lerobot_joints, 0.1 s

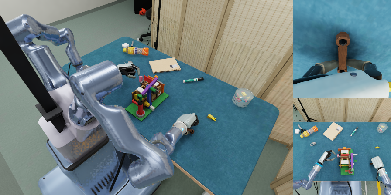R joints -4 -99 47 -79 -103 22 -61, 368 -358 7, 14 -31 -94, 90 43 0, 13, tips -6 78 131, -4 116 138, -12 86 85, -30 85 81, -49 91 78. L joints -46 -102 3 -77 64 72 -41, 395 53 131, 4 -98 -17, 100 5 -2, 24, tips -8 71 134, -6 120 141, 5 86 86, 23 87 81, 41 93 79. Camera -130 -521 780, 49 47 -73, 68 -73 0
{"right_j1.pos": -3.6, "right_j2.pos": -98.9, "right_j3.pos": 47.5, "right_j4.pos": -78.7, "right_j5.pos": -102.9, "right_j6.pos": 22.5, "right_j7.pos": -61.0, "right_grip.pos": 13, "right_thumb_x.pos": -5.9, "right_thumb_y.pos": 77.7, "right_thumb_z.pos": 131.3, "right_index_x.pos": -3.9, "right_index_y.pos": 115.7, "right_index_z.pos": 137.9, "right_middle_x.pos": -12.1, "right_middle_y.pos": 86.0, "right_middle_z.pos": 85.1, "right_ring_x.pos": -30.1, "right_ring_y.pos": 85.5, "right_ring_z.pos": 80.6, "right_little_x.pos": -49.2, "right_little_y.pos": 91.0, "right_little_z.pos": 77.9, "left_j1.pos": -46.0, "left_j2.pos": -101.6, "left_j3.pos": 3.0, "left_j4.pos": -77.4, "left_j5.pos": 64.4, "left_j6.pos": 71.9, "left_j7.pos": -40.5, "left_grip.pos": 24, "left_thumb_x.pos": -8.0, "left_thumb_y.pos": 70.7, "left_thumb_z.pos": 134.0, "left_index_x.pos": -6.0, "left_index_y.pos": 119.6, "left_index_z.pos": 141.0, "left_middle_x.pos": 4.7, "left_middle_y.pos": 86.0, "left_middle_z.pos": 85.6, "left_ring_x.pos": 22.6, "left_ring_y.pos": 87.0, "left_ring_z.pos": 81.0, "left_little_x.pos": 41.2, "left_little_y.pos": 93.4, "left_little_z.pos": 78.5}

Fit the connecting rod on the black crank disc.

{"right_j1.pos": -5.6, "right_j2.pos": -98.3, "right_j3.pos": 50.3, "right_j4.pos": -83.0, "right_j5.pos": -99.5, "right_j6.pos": 19.0, "right_j7.pos": -66.1, "right_grip.pos": 0, "right_thumb_x.pos": -5.9, "right_thumb_y.pos": 77.7, "right_thumb_z.pos": 131.3, "right_index_x.pos": -3.9, "right_index_y.pos": 115.7, "right_index_z.pos": 137.9, "right_middle_x.pos": -12.1, "right_middle_y.pos": 85.9, "right_middle_z.pos": 85.2, "right_ring_x.pos": -30.1, "right_ring_y.pos": 85.5, "right_ring_z.pos": 80.6, "right_little_x.pos": -49.2, "right_little_y.pos": 91.0, "right_little_z.pos": 77.9, "left_j1.pos": -46.0, "left_j2.pos": -101.6, "left_j3.pos": 3.0, "left_j4.pos": -77.4, "left_j5.pos": 64.4, "left_j6.pos": 71.9, "left_j7.pos": -40.5, "left_grip.pos": 29, "left_thumb_x.pos": -8.0, "left_thumb_y.pos": 70.7, "left_thumb_z.pos": 134.0, "left_index_x.pos": -6.0, "left_index_y.pos": 119.6, "left_index_z.pos": 141.0, "left_middle_x.pos": 4.7, "left_middle_y.pos": 86.0, "left_middle_z.pos": 85.6, "left_ring_x.pos": 22.6, "left_ring_y.pos": 87.0, "left_ring_z.pos": 81.1, "left_little_x.pos": 41.2, "left_little_y.pos": 93.4, "left_little_z.pos": 78.5}
